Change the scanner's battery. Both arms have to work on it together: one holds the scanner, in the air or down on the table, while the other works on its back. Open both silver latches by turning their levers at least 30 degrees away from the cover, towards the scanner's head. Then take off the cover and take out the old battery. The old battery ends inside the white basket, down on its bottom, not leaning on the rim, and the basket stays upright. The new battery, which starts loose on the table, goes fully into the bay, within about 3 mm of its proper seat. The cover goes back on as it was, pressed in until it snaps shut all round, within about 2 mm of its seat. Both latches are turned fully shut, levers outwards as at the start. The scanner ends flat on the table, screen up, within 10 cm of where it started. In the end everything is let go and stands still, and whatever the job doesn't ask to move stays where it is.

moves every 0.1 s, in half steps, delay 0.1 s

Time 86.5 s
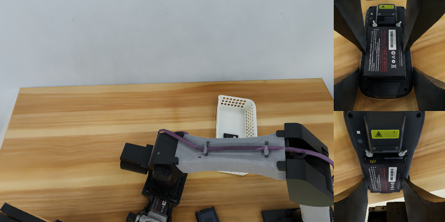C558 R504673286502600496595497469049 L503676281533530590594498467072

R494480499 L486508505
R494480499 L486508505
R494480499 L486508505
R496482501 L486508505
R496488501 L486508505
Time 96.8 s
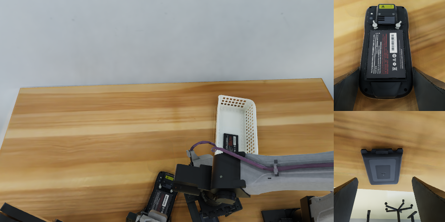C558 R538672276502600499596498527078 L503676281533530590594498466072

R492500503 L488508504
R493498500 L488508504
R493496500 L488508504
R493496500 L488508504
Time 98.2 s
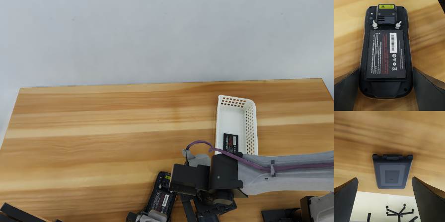C558 R534673277497600500596503528078 L503676281533530590594498466072

R526528489494500492500 L489508505
R525530490494500492500 L488508504
R525530490494500492500 L488508504
R527526490494500492500 L488508504
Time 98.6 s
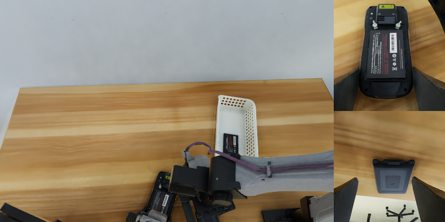C558 R534675277497600500596503529078 L503676281533530590594498466072

R527520490494500492500 L488508504
R525516490494500492500 L488508504
R523514491495502493500 L488508504
R523514491495502493500 L488508504
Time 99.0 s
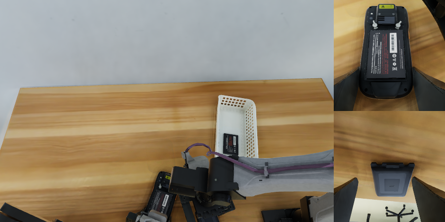C558 R534677277498600500596502529078 L503676281533530590594498466072

R523512491495500493500 L488508504
R519508492494500495500 L488508504
R510504493 L488508504
R507502495 L488508504
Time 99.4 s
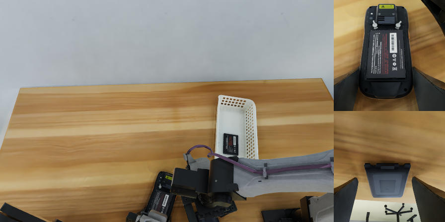C558 R536678276500600499596501529078 L503676281533530590594498466072

R504502499 L488508504
L489508505
L488508504
L488508504
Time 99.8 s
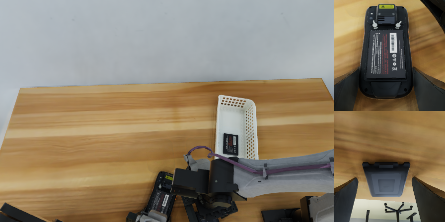C558 R537678276500600497596501529078 L503676281533530590594498466072

L488508504
R501500502502500499460 L488508504
R501500502500500500460 L488508504
R500500500500502500460 L488508504
R501500502502500499460 L488508504
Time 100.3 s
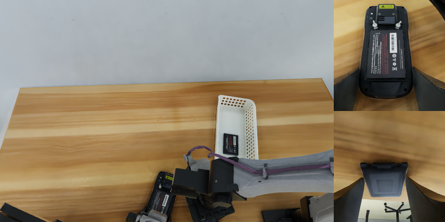C558 R537678275500600497596501529059 L503676281533530590594498466072

R500500500502500499460 L489508505
R498500501501500502460 L488508504
R500480503 L488508504
R502462503 L488508504
R501436519502502503490 L488508504
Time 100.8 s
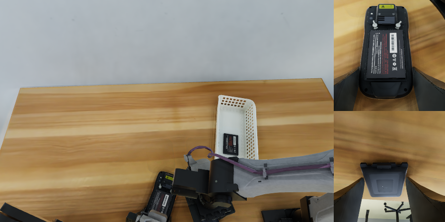C558 R538678275502600497596499529059 L503676281533530590594498466072

R491410536503502510490 L488508504
R486386559504504517490 L488508504
R492378572506504518490 L488508504
R487388575506506518490 L488508504
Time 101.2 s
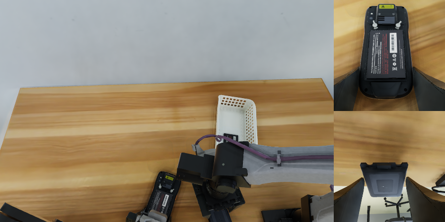C558 R543667281507600495597494525059 L503676281533530590594498466072

R479398574506508518490 L488508504
R458418569506514515490 L488508504
R442432563506520513490 L488508504
R425458553503528508490 L488508504
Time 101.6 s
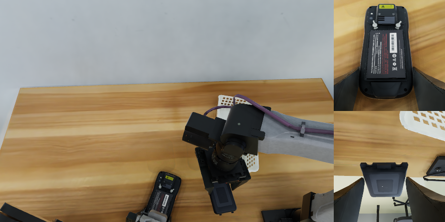C558 R541653292502600496599498517059 L503676281533530590594498466072

R418478546501536504490 L488508504
R429486535501534504490 L488508504
R427484532501536504490 L489508505
R420482532501540504490 L488508504
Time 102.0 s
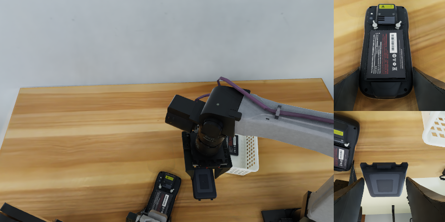C558 R530651299502600496600498503059 L503676281533530590594498466072

R422484531502538506490 L488508504
R422496518502538506490 L488508504
R419504506499540506490 L489508505
R422518484499536506490 L488508504
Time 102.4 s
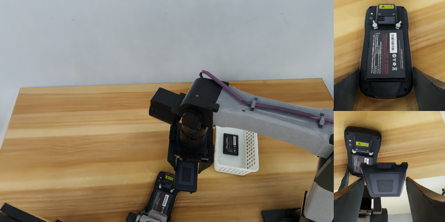C558 R521651303502600496599497489059 L503676281533530590594498466072

R428532458499528506490 L488508504
R444526452501520504490 L488508504
R458532451500516503490 L488508504
R472538454498514501490 L488508504
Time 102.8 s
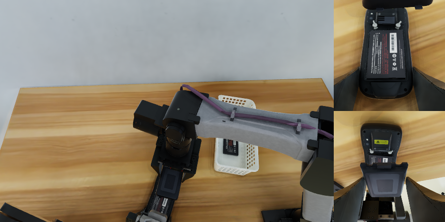C558 R511656300500600496597499476059 L503676281533530590594498466072

R478542455497512500490 L488508504
R482536457497510500490 L489508505
R484526467497508500490 L488508504
R488522476497506500490 L488508504
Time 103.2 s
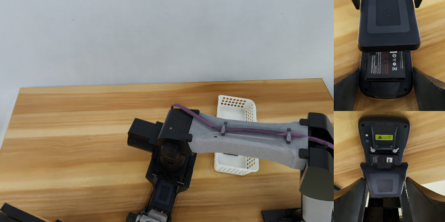C558 R508662293500600496596499472059 L503676281533530590594498466072

R488522484 L488508504
R490524485 L488508504
R492524486 L488508504
R494522485 L488508504
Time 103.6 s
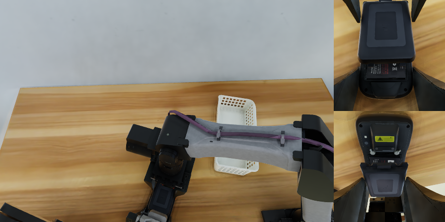C558 R507666292500600496595499470059 L503676281533530590594498466072

R494520485 L489508505
R491520484 L488508504
R492514486 L488508504
R494510487 L488508504
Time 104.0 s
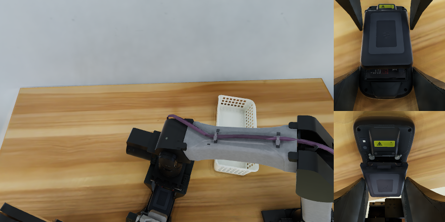C558 R506668291500600496595499470059 L503676281533530590594498466072

R494506487 L489508505
R492504489 L488508504
R494504487 L488508504
R492504489 L488508504
R496504491 L488508504
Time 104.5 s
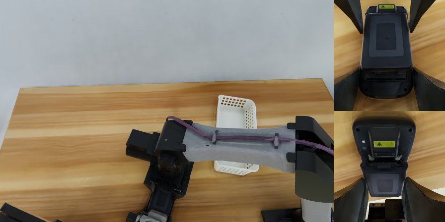C558 R506669291500600496595499470059 L503676281533530590594498466072

R497502495 L489508505
L488508504
L488508504
L488508504
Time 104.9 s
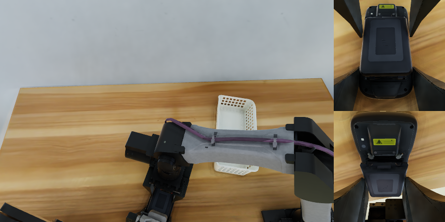C558 R506670290500600495595498469059 L503676281533530590594498466072

L489508505
L488508504
R498508501493502497490 L488508504
R498516501487504495490 L488508504
R498518504488504494490 L488508504
R493508510493502500490 L488508504
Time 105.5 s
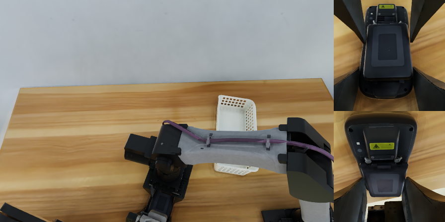C558 R506672289502600492595495469059 L503676281533530590594498466072

R498506511 L488508504
R499506513 L489508505
R505506511 L488508504
R511506509 L488508504
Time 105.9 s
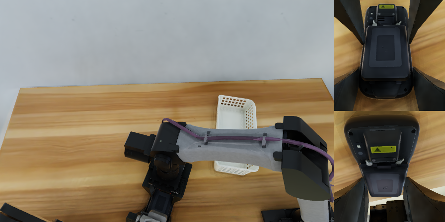C558 R506673289502599489595494468060 L503676281533530590594498466072

R515506507 L489508505
R519506506 L489508505
R518504504 L488508504
R517504500 L488508504
R516504498 L488508504
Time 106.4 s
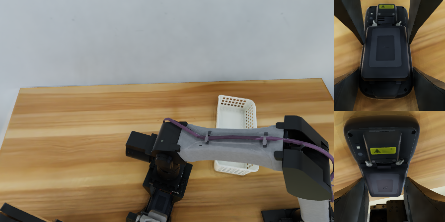C558 R506673289501599488594495468060 L503676281533530590594498466072

R515504497 L489508505
R515504497 L489508505
R515504497 L488508504
R515504497 L488508504
R515504497 L489508505
R515504497 L488508504
R512504499 L488508504
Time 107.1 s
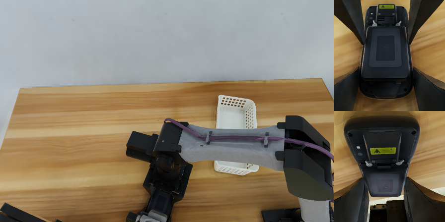C558 R506673289500599489594496467060 L503676281533530590594498466072

R512504499 L489508505
R512504499 L488508504
R509504499 L488508504
R509504499 L488508504
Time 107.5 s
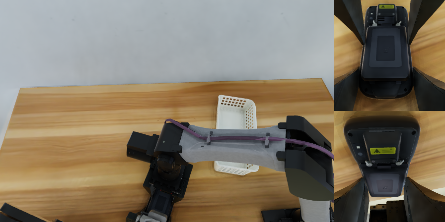C558 R506673289500599489594497467059 L503676281533530590594498466072

R509504499 L489508505
R509504499 L489508505
R510504500 L488508504
R509504499 L488508504
R509504499 L488508504
R509504499 L488508504
R508504497 L488508504
R508506494 L488508504
R508510494503500498490 L489508505
R508512497506500498490 L488508504
R508514497509500499490 L488508504
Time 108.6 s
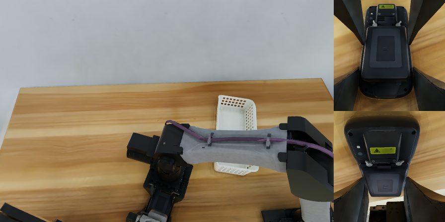C558 R506673289499600491595498468059 L503676281533530590594499466072

R506516498510500500490 L489508505
R507516500508500497490 L488508504
R507516503504500495490 L488508504
R507516503501500494490 L489506505
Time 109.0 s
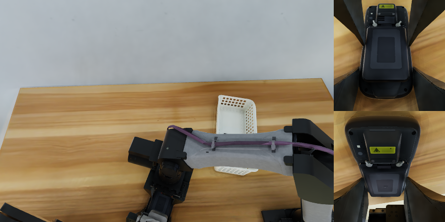C558 R506674289497600496595501467059 L503676281533530590594499466072

R507516503 L489506505
R507516503 L489506505
R507516503 L489506505
R507516503 L489506505
R507516503 L489506505
R507516503 L489506505
R507516503 L489506505
R507516503 L489506505
R507516503 L489508505
R507516503 L489506505
R507516503 L489506505
R507516503 L489506505
R504508502500500497490 L489506505
R501502502 L489506505
R503502500499500498514 L489506505
R501502502500500500513 L489506505
R501502502500500500511 L489506505
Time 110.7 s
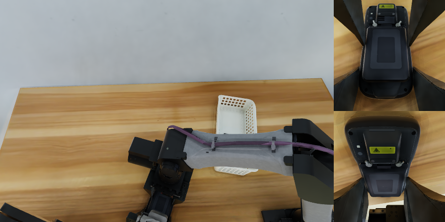C558 R506674288498600496595500467066 L503676281533530590594499466072

R492494506 L489506505
R492494506 L489506505
R492494506 L489506505
R493486507 L489506505
R494478509 L489506505
R497472524501500502495 L489506505
R501468539501500502495 L489506505
R505464553501498502491 L489506505
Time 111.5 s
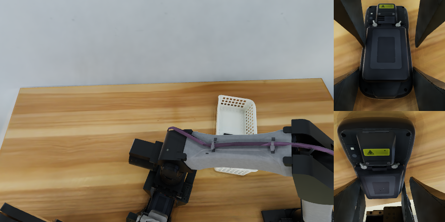C558 R507674288499600496595499468070 L503676281533530590594499466072

R511466564501498502493 L489506505
R515470573503498500491 L486508505
R510472574506496501494 L486508505
R488470560507496510500 L486508505
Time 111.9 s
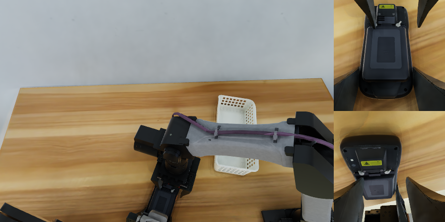C558 R511672294504600493595494468060 L503676281533530590594498466072

R477480541505496511494 L486508505
R479492525504498509494 L486508505
R476498522503500510500 L486508505
R476504522503502510500 L486508505
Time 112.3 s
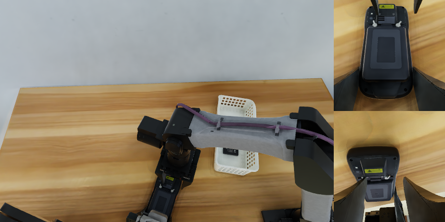C558 R513671299504600495595494470052 L503676281533530590594498466072

R479504519503502508500 L487508506
R484508516502502506500 L487508506
R487514516 L486508505
R489512515 L486508505
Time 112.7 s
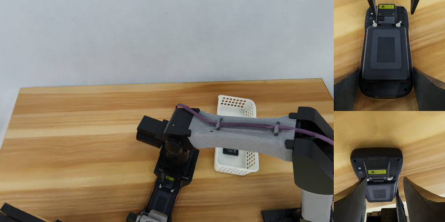C558 R512671299503600495595496470052 L503676281533530590594498466072

R490514514 L487508506
R489516515 L487508506
R487512516 L486508505
R490508517 L486508505
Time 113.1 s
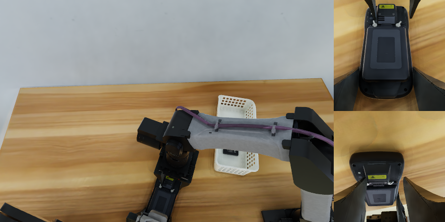C558 R512674299502600496595496470052 L503676281533530590594498466072

R490506517 L487508506
R489506515 L487508506
R489506515 L486508505
R489506515 L486508505
R493504510 L487508506
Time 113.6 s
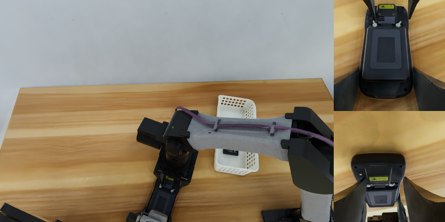C558 R512674300502600496595497470052 L503676281533530590594498466072

R491496509 L487508506
R493496507 L486508505
R493496505 L486508505
R493496505 L487508506
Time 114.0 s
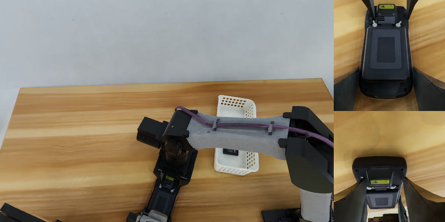C558 R511675300502600496595497469052 L503676281533530590594498466072

R493496505 L486508505
R493496505 L486508505
R495496503 L487508506
R496496501 L487508506
R497496500 L486508505
R497498500 L486508505
R497498500 L486508505
R497496500 L487508506
L487508506
L486508505
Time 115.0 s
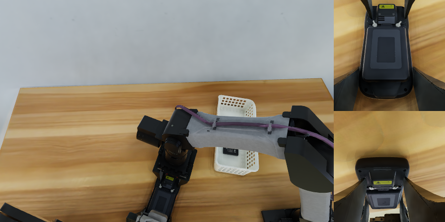C558 R511675301501600496595498469052 L503676281533530590594498466072

L486508505
L487508506
R500500500500500500492 L487508506
R498502501499500498492 L486508505
R498502501499500498484 L486508505
R500504500499500498488 L487508506
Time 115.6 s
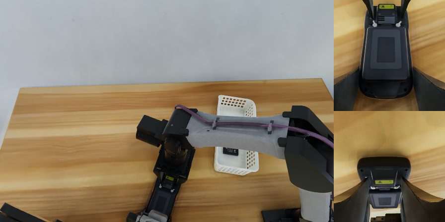C558 R510674301500600496595499469042 L503676281533530590594498466072

R502504499499500498493 L487508506
R502504499 L487508506
R502504499 L486508505
R502504499 L486508505
R502504499 L489508505
L489508505
R500504493 L489508505
R498502487 L487508506
R497502485 L489508505
R495502479 L486508505
R495502479 L487508506
R493502476 L489508505
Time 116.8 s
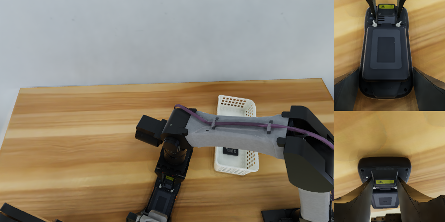C558 R510674301501600496595498469034 L503676281533530590594499466072

R492502471 L487508506
R494502470 L489508505
R494502470 L486508505
R494502470 L489508505
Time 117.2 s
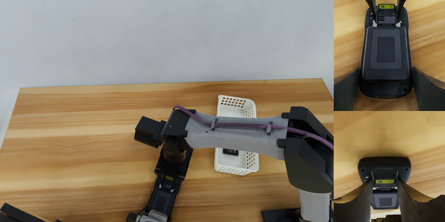C558 R510674301502600498595498469034 L503676281533530590594499466072

R494502470 L489508505
R494502470 L489508505
R494502470 L487508506
R494502470 L487508506
R494502470494500502504 L487508506
R493502473 L486508505
R494502475 L486508505
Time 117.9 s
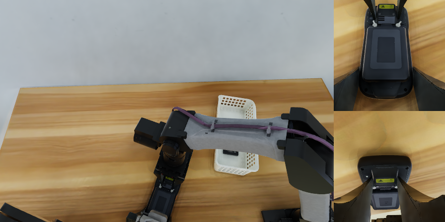C558 R509674300502600499595498468036 L503676281533530590594499466072

R500502483493498500500 L489508505
R500502483493498500500 L489508505
R501502484496498501500 L489508505
R501502484 L489506505
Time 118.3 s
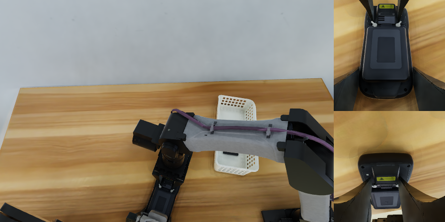C558 R509674300502600499595498468038 L503676281533530590594499466072

R502502486 L489506505
R503500490 L489508505
R501500492 L489506505
R503500493 L489506505
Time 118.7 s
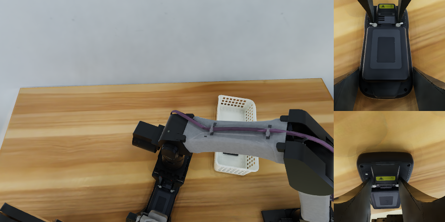C558 R509675299501600498595498468038 L503676281533530590594499466072

R501500492496498501505 L489506505
R503500490497498500505 L489508505
R503500490497498500506 L489506505
R501500492 L489506505
R501500492 L489506505
